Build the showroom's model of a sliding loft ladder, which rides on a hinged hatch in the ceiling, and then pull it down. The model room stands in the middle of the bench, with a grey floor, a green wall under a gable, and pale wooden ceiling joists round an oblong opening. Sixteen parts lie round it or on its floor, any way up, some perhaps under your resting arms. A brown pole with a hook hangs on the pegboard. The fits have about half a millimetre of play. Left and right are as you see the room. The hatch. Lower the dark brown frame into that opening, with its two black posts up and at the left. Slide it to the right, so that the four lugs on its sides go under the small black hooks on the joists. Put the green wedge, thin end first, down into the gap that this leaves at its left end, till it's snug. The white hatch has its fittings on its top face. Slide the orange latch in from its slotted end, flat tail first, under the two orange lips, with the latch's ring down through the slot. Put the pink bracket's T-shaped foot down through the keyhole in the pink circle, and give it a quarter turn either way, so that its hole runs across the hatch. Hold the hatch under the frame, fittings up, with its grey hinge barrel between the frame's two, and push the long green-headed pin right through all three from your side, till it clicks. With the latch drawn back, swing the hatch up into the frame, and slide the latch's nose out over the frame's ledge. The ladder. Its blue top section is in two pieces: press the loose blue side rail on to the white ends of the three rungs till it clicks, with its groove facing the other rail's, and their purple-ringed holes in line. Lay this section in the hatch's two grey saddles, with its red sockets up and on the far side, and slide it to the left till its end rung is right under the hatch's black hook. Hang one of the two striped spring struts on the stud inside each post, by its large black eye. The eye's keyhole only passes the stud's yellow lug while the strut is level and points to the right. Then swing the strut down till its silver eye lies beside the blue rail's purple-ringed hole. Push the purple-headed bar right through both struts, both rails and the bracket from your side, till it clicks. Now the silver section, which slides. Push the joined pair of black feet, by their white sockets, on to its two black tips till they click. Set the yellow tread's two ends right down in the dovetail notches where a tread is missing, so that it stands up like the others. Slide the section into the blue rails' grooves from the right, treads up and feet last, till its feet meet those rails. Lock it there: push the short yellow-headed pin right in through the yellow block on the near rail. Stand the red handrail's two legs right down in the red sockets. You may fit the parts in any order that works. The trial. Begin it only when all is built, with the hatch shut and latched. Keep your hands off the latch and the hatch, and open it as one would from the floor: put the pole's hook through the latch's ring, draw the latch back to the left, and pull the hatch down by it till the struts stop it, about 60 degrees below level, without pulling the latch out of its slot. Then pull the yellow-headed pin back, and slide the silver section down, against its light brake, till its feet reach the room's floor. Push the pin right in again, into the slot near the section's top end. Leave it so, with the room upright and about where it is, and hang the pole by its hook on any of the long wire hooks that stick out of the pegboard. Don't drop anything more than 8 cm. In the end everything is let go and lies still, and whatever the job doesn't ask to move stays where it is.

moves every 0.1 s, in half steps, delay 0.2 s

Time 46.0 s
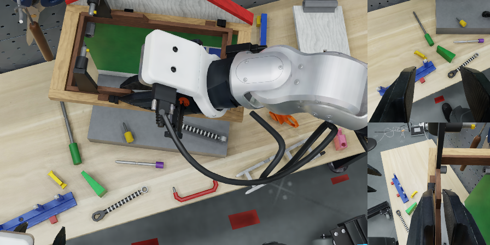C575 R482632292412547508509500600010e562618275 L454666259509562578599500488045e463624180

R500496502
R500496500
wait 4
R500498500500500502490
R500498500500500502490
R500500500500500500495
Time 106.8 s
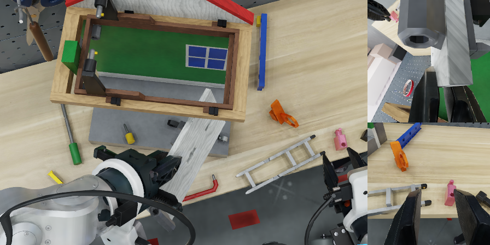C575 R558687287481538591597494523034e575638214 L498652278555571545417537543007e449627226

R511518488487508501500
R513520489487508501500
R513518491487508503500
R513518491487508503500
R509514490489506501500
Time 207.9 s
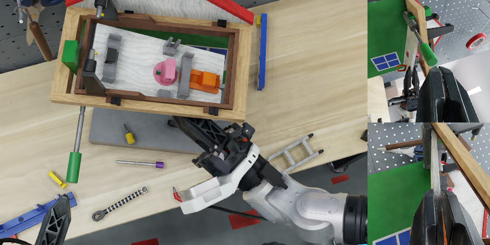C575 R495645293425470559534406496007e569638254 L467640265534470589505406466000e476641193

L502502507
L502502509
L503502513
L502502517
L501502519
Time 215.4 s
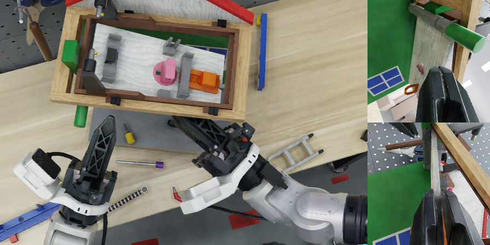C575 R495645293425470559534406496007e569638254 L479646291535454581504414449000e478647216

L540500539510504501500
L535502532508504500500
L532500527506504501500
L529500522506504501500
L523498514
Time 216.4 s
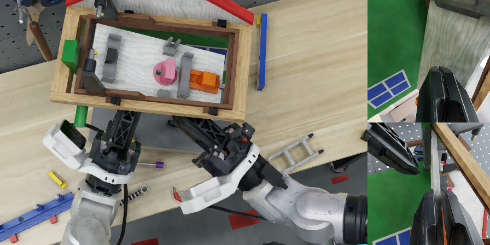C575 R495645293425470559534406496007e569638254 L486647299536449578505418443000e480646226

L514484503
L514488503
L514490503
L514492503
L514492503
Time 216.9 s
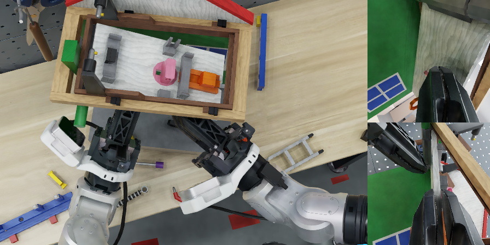C575 R495645293425470559534406496007e569638254 L486645300536448578505418443000e480646225

L510492502
L506494501
L504496501
hold
hold
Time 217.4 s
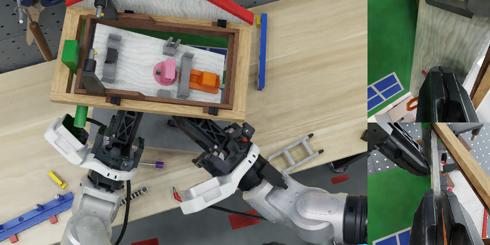C575 R495645293425470559534406496007e569638254 L487644300537447577504418442000e481646226

hold
hold
R500500500500500500514
R500500500500500500509
R500500500500500500505
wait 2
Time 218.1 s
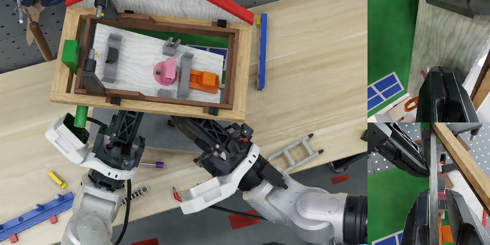C575 R496645293425470559534406495016e570638253 L487644300537448577504418443000e481646226

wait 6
R515506489
R528512480
R537514470
R537516466
R537516466
R537518466
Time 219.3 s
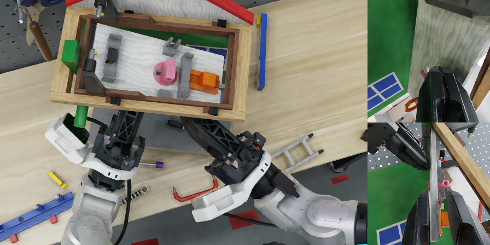C575 R501647290425470559534406495015e573638251 L487644300537447577504418442000e481646226

R525508484490500514500
R512498501479500528500
R508496517472502536500 L502494500
R509498523472502538500 L502486500
R507500522474502539509 L502480500
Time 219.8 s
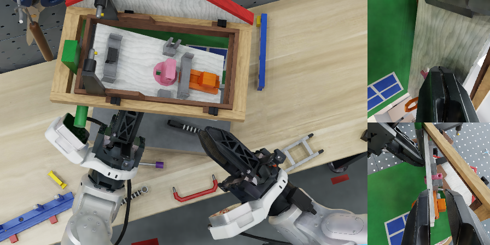C575 R505647287429465561546411503015e575638249 L487644300537448577504418442000e481646225

R507502522474500539509 L502476500
R509502521476502539513 L500474500
R509502521475502541508 L498474500
R512504519475504541511 L498478500
R514504524476506539508 L498480500505500497500
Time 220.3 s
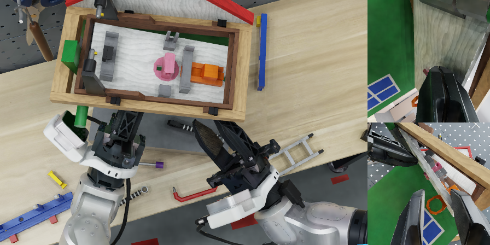C575 R505645290439456566569430517029e570640249 L488641300538450578505417444000e482647224

R517502529474508537508 L498480500507500496500
R521498532474510537500 L497480497507500496500
R519498530474512537500 L497480497507500496500
R517498529472512536500 L497480497507500498500
R516500527472510536500 L497482497509500498500
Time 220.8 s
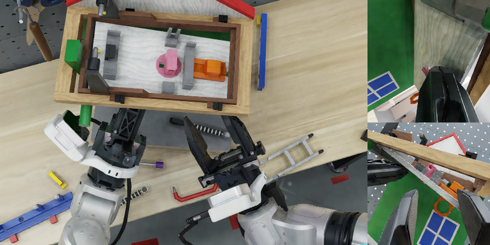C575 R505643292455451575588463528041e563642248 L488641300538452579505416446000e482647223

R514502526472510536500 L497484497509500498500
R512504528472512536500 L497484497509500498500
R510506527472512536500e470508482 L497484497507500498500
R509508521481508520500e481506485 L498486500507500498500
R507510512490504506500 L498486500507500498500
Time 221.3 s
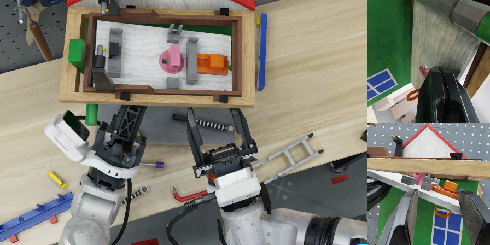C575 R506641295473455585596494527041e558644247 L488641300538452579504416446000e482647223

R502512507495502497500 L498486500506500500500
R503514505495502497500 L499488498506500500500
R503514505495502495500 L500488500
R503514505495502495500 L498488500
R503514505495502495500 L498490500
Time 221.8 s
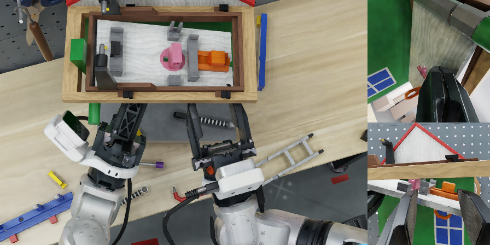C575 R507641297479456587597503525042e556644245 L488641300538451579504416446000e482647223

R503514505495502495500 L500490500
R503514505495502495500 L500492500
R503516505495502495500 L498492500
R503516505495502495500 L498492500
R503516505495502495500 L500492498
R503516505496502493500 L500494498
R503516505496502493500 L500494500
R503516505496504493500 L498494500
R503516505495502495500 L499494498
R503516503495502495500 L500494498
R503516503495502495500 L500494498
R503516505494504492500 L500494498
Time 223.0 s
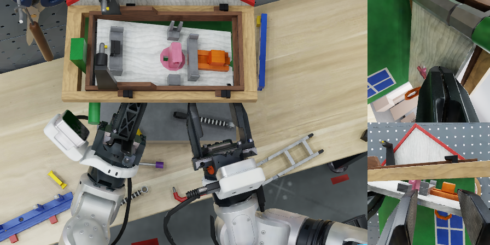C575 R507640297479456587597504526042e556644245 L488641300537451579504416446000e482647223

R503516505494504492500 L500494498
R503516503495502495500 L500494498
R503518503495502495500 L500496498
R503520503494502492500 L500496498
R503520503494504492500 L500496498
R501518502494504492500
R503520503494502492500
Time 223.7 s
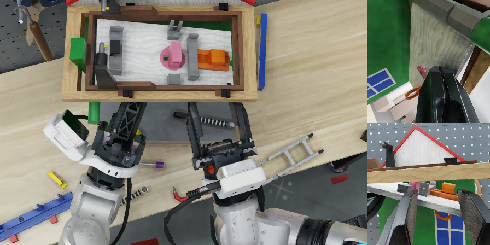C575 R507640297479456587597504526042e556644245 L488641300537451579505416446000e482647223

R503518503494502492500
R503518503494502492500 L500496498
R503520503493502494500
R503520503493502494500
R503520503493502494500
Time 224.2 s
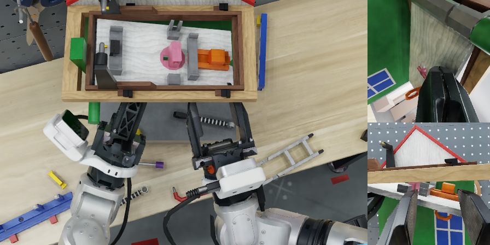C575 R507640297479456587597504526042e556644245 L488641300537451579505416446000e482647223

R502512500497502495500
R501502496500500500500
R501502488
R500506484
R499512481497500495500
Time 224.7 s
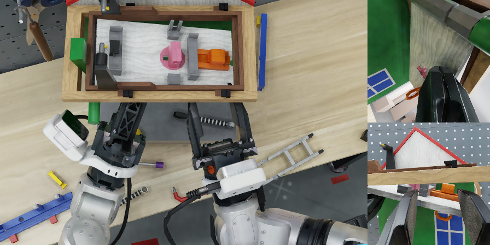C575 R507639297479454587597505526042e556644245 L488640300537451578504416445000e482647223

R499516479495500495500
R499516479495500495500
R499514479495500495500e503506472 L501504502
R499514481495500495500e503506472 L501506504
R501512490495502497500 L502518507489500501500
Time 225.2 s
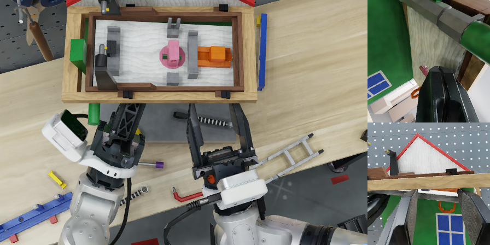C575 R507638293479454586596504526042e557645243 L488638299537446576503419441000e482647223

R496502493 L503518505489500501500
R497504495 L503516505491500502500
R497506495 L503516505491500502500
R498506493 L503514505491500502500
R498506493 L503514505493500502500
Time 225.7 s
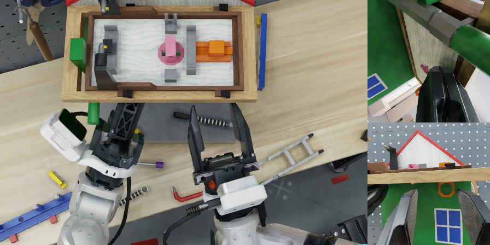C575 R507639292480456587597504525042e557645241 L488638300537446576503419441000e482647223

R497506495 L501514504494500500500
R497502495 L501514502
R497502497 L501512502
L500512502
L500510502
L500510502
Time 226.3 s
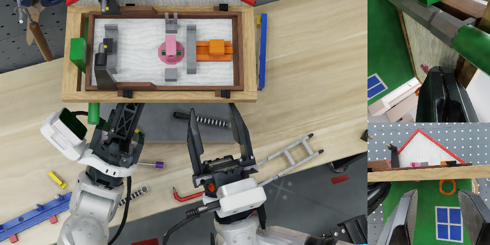C575 R507640292479457588597504525042e557645240 L488638300537447576503419442000e482647224

L500508500
L500508500
L500508500
L500508500
L500508500
L500506500
L500506500
L500506500
L502506499
L502504499
L500504498
hold
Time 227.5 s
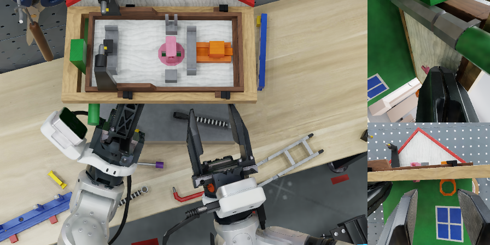C575 R507640292479457588597503525042e557645240 L488638300537447577503418442000e482647224

hold
hold
hold
hold
hold
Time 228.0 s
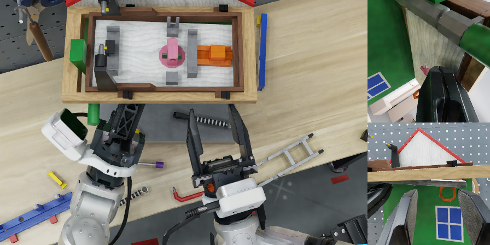C575 R507640292479457588597503525042e557645241 L488639300537448577503418443000e482647223

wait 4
R500508508500494500500
R500514516498490501500
R503520528496488501500
R507522531494492500500
R508518527494494500500
R511514523
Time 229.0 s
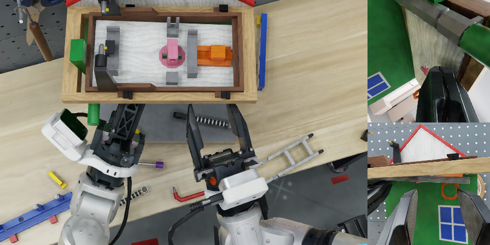C575 R507642295473457586595504532042e557645243 L488639300537448577503418443000e482647223

R513510522
R513506520500500502500
R513504520
R515504522500500502500
R515506522
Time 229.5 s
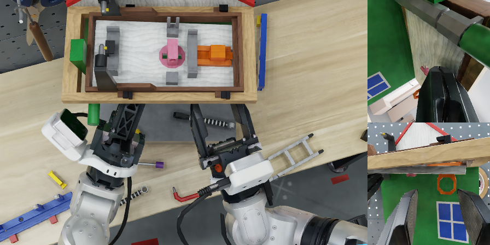C575 R508644298471458586594505534042e556644246 L488639300537448577503418443000e482647223

R512504518
R510502511
R508500508
R508500508
R506500508
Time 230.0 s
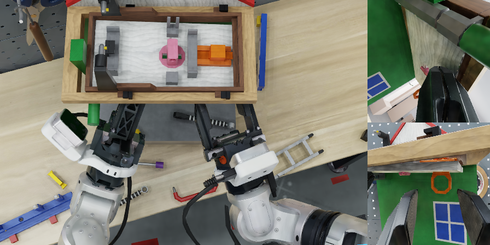C575 R509645301471458586594506535042e556644247 L488639300537448577503418443000e482647223

R507500506
R505500505
hold
hold
hold
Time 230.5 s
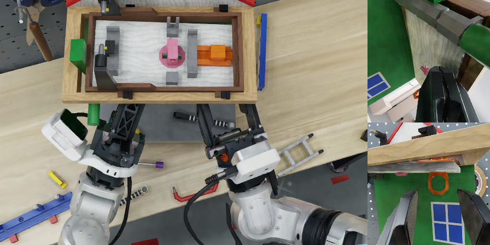C575 R510645301472458586594506534042e556643247 L488639300537448577503418443000e482647223

hold
R498496510
R496492516
R495492519
R497496512
R497496512
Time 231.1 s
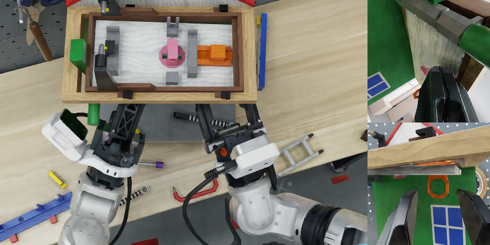C575 R509643304472458586594506534042e556643248 L488639300537448577503418443000e482647223

R495496511499500498500
R494494515
R494492515
R497492512
R499496506
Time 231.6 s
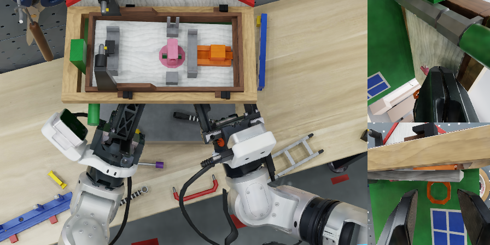C575 R508643306471459586594505534042e556643250 L488639300537448577503418443000e482647223

hold
hold
hold
R500498502500500500460
R500498500500500500460
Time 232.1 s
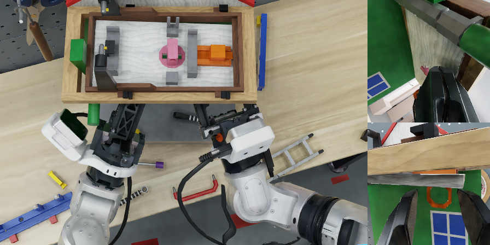C575 R508642307471459587594506534042e555642250 L488639300537448577503418443000e482647223

R500498500500500500473
R500500500500500500476
R500500500500500500476
R500500500500500500476
hold
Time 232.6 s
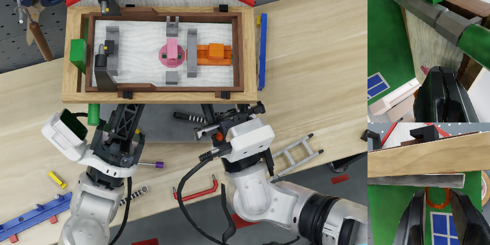C575 R508642307471459587594505534024e556642250 L488638300537448577503418443000e482647223

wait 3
R496502501496500499490
R492502500494500499490
R492502500494500499490
R492502498
R494498499499498496490
R494492499500498492490
R494488499501496488490
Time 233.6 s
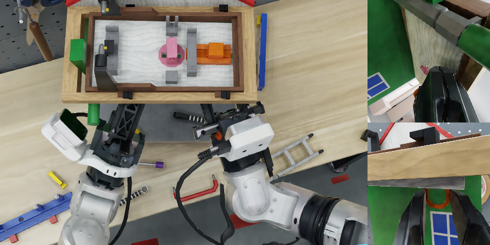C575 R508642307472461588594506533024e557642250 L488638300537448577503418443000e482647223

R494484499501498488490
R494488499501498494490
R496494499 L500504502
R504498499 L500504502
R509498498 L500504502
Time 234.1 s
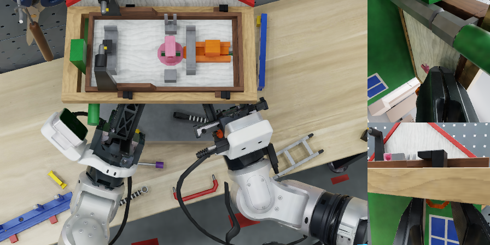C575 R507640308468463587594499534024e560642251 L488638300537447576503419442000e482647224

R513498497 L500504502
R517498498
R513498499
R513498499
R517498498
